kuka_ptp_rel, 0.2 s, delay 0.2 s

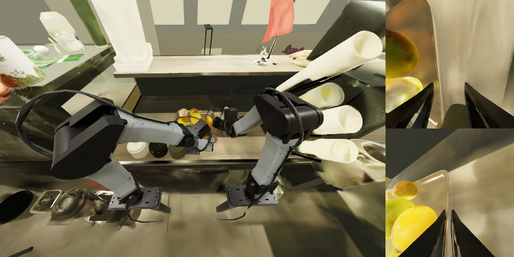R joints 10 107 37 35 -8 29, 426 -153 20, 78 27 -56, -3 -88 -47, 12. L joints -54 96 50 -21 -14 46, 240 -12 26, 42 -17 -89, -89 8 -44, 56. Camera -82 7 553, 65 -1 -76, -2 -100 0

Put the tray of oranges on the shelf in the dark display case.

R: GRIP(10.9)
L: PTP_REL {A1 -0.11, A2 0.24, A3 0.15, A4 -0.05, A5 0.05, A6 -0.17}
L: GRIP(55.8)
